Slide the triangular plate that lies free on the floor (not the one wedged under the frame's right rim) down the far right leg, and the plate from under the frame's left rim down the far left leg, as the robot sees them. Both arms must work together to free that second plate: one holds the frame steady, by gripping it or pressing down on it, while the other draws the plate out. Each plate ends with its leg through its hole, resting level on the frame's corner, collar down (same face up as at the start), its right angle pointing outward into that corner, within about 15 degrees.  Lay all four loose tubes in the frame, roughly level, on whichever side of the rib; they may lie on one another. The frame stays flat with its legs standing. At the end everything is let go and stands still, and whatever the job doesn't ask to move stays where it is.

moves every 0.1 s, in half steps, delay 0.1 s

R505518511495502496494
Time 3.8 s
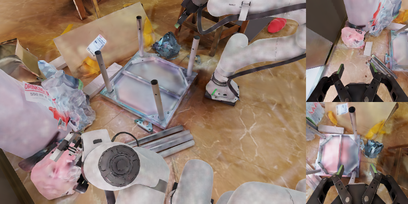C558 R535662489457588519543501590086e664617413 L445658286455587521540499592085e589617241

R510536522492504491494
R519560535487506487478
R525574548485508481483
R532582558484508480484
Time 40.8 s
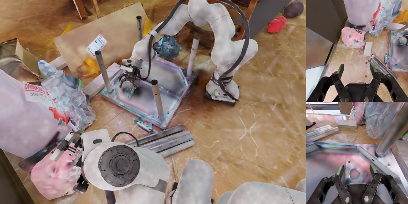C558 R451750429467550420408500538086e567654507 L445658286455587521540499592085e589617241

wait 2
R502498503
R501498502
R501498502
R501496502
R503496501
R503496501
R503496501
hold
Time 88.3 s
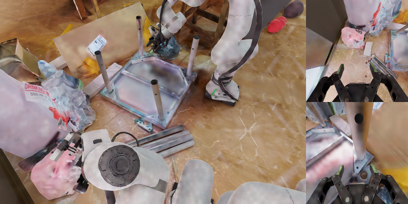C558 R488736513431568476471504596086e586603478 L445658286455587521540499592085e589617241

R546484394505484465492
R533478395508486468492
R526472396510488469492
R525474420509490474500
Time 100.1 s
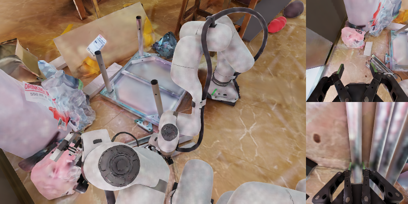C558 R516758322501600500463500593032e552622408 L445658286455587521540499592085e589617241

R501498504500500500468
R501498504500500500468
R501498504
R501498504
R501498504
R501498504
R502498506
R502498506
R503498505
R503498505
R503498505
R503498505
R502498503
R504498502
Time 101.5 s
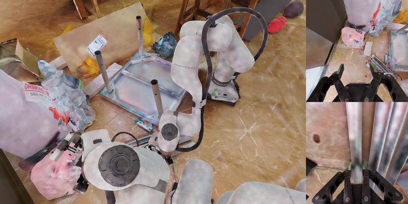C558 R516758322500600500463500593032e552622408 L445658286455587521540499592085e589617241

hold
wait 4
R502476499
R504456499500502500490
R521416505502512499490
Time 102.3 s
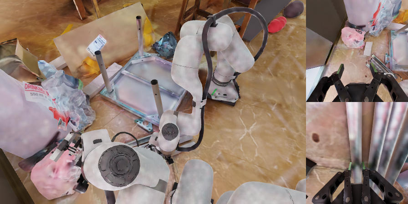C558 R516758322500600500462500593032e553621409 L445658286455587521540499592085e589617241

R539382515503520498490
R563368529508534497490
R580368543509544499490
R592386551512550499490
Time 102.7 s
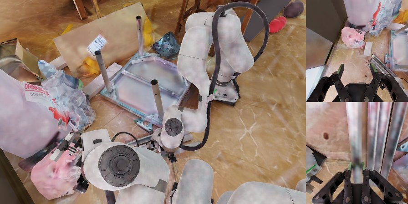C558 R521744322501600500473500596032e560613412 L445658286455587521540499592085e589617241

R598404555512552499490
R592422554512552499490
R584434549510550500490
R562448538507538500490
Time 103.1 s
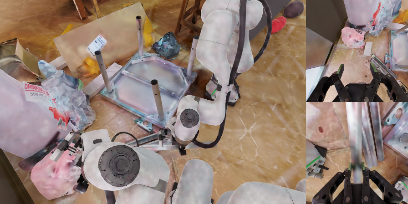C558 R536731328503600505498495600032e574601416 L445658286455587521540499592085e589617241

R559450537506538501490
R560448539506540501490
R551454533506534501490
R552450542507536503490
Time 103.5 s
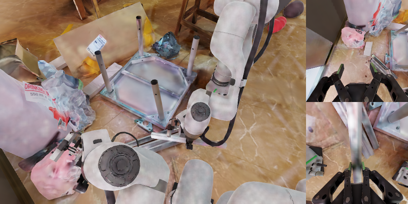C558 R545726334505600507518492598032e587596419 L445658286455587521540499592085e589617241

R556446547507538503490
R548450542506534501490
R544450555505532504490
R543452563503534505490
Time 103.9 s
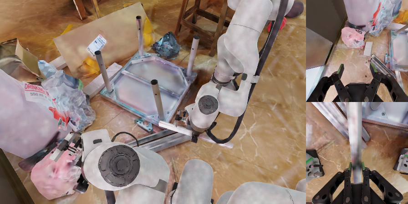C558 R554722341507599509535489593032e600592422 L445658286455587521540499592085e589617241

R542454568503534505490
R529458579503528505490
R518464587501522504490
R512468589498518504490
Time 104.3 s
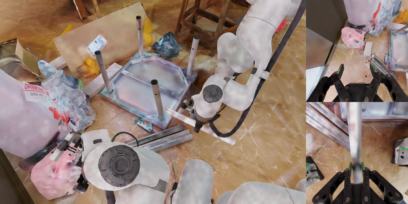C558 R559719353508599510551487585032e616591426 L445658286455587521540499592085e589617241

R509472564496510501490
R500478558493504500490
R490484557493500500490
R483490564492498498490
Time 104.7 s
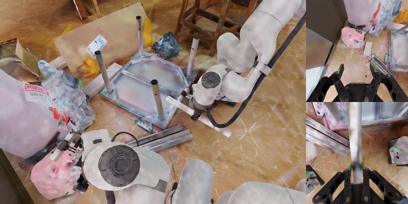C558 R558718366507599510558488580032e628592430 L445658286455587521540499592085e589617241

R488490547492496498490
R477492545492494498490
R466492542490494500490
R453496549490494500490
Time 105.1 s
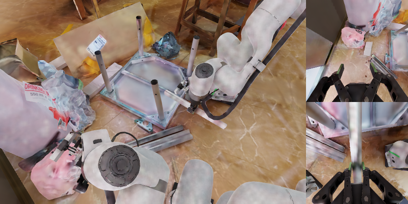C558 R555719377508599508559488580032e632593433 L445658286455587521540499592085e589617241

R457494536491494501490
R446496539492492503490
R438496540495492503490
R425498546495492503490
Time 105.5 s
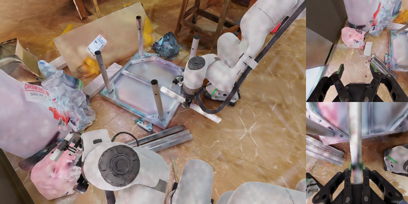C558 R550721385509600504559491580032e632593434 L445658286455587521540499592085e589617241

R435496537497492502490
R430500536498490501490
R423506533498490501490
R413510535498490501490
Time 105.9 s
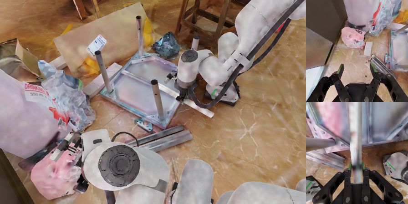C558 R542721394506600503559494580032e629592433 L445658286455587521540499592085e589617241

R425510524497490499490
R418510522498490497490
R408508521499490498490
R395508523497490499490
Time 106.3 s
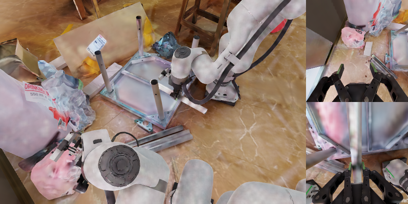C558 R534723401505600502558495581032e623591432 L445658286455587521540499592085e589617241

R409506516497490499490
R405510516498490497490
R399510518499490498490
R389512522497490499490
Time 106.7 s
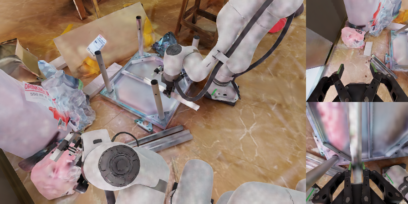C558 R524725406504600502557496582032e614590431 L445658286455587521540499592085e589617241

R404510515497490499490
R401514519497490499490
R397516519499490498490
R386518524500490500490
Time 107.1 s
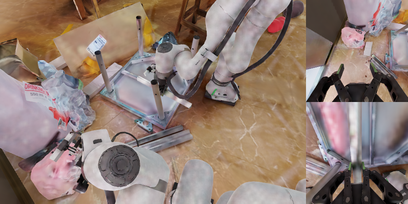C558 R514726411503600501556498583032e603590432 L445658286455587521540499592085e589617241

R401516519500490500490
R400524520497490499490
R398532521497490499490
R389536525498490501490
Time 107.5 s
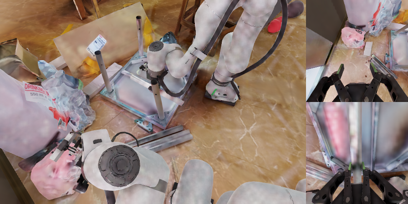C558 R503728415502600501555498584032e593591434 L445658286455587521540499592085e589617241

R404532519498490501490
R406544518498492501490
R407554520500490500490
R404564522500490500490
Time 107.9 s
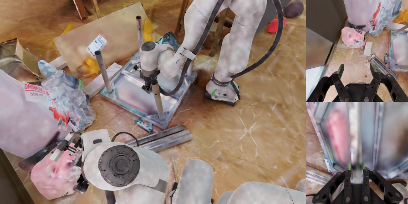C558 R493733419501600500554500584032e583594436 L445658286455587521540499592085e589617241

R417554517500492500490
R429562512500492500490
R441564506500492500490
R449562503500492500490
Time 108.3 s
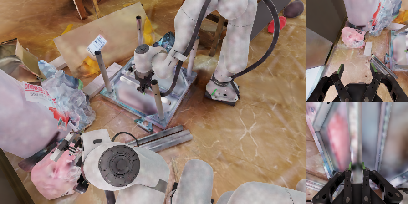C558 R486740422500600500553500585032e573598438 L445658286455587521540499592085e589617241

R455556501500494500490
R460548501
R464542500
R467536498
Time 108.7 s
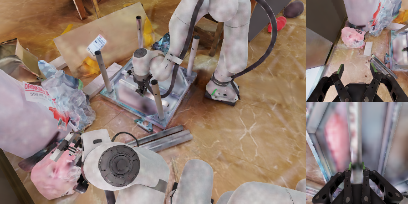C558 R483747423501600499552500586032e566602440 L445658286455587521540499592085e589617241

R471530496
R472528495
R472528495
R472530495
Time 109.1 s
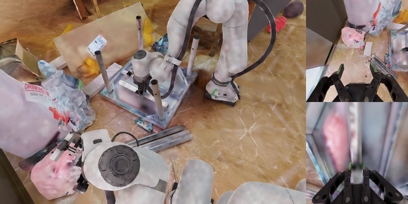C558 R483750423501600499551500586032e564603440 L445658286455587521540499592085e589617241

R472530495
R472526495
R474520494
R474516494
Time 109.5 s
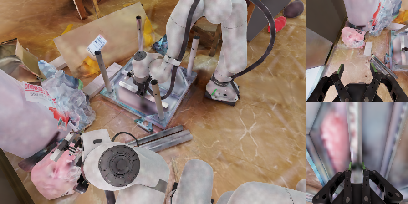C558 R483752423501600499551500586032e562604440 L445658286455587521540499592085e589617241

R474514494
R474512494
R474512494
R478512493
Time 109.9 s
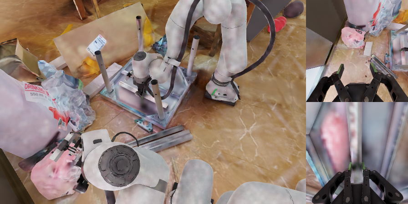C558 R482752423500600499551500586032e561605440 L445658286455587521540499592085e589617241

R484512494
R493508497
hold
R504496502
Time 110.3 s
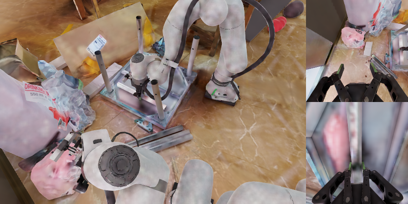C558 R479755422500600500550500587032e559607440 L445658286455587521540499592085e589617241

R504494502
R504492502
R506492501
R506492501
R506492501
R506492501
R506494501
R506494501
R506496501
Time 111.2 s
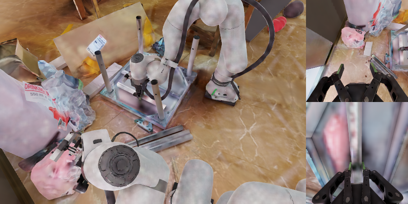C558 R479754423500600500550500587032e559607440 L445658286455587521540499592085e589617241

R506500501
R504502499
R506502498
R504502499
hold
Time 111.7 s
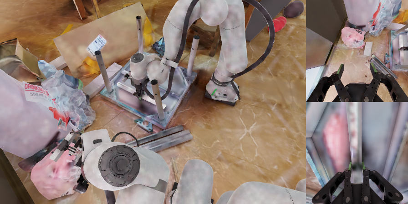C558 R479754423501600500550499587032e559607440 L445658286455587521540499592085e589617241

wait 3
R499502498
R499508498
R499512498498500501514
R499514498498500501514
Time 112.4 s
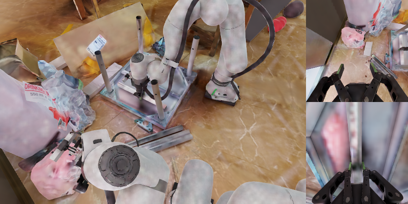C558 R480754423501600500550499587032e559607440 L445658286455587521540499592085e589617241

R497514499498500501514
R494512499498500501510
R497514499
R497514499
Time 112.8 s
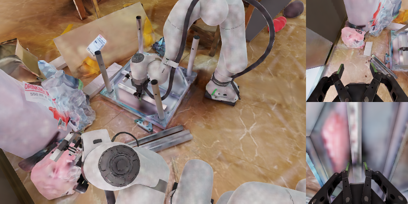C558 R480754423501600500550499587046e559607440 L445658286455587521540499592085e589617241

R496492501
R497472499
R494428499498498501500
R494388499
R493356500494492499500
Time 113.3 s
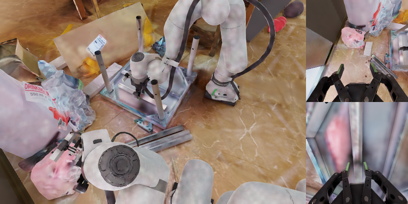C558 R478750422499600501550500587046e562605440 L445658286455587521540499592085e589617241

R491338501490488500500
R490344475490478500500
R488358447489470498500
R494400417491468497500
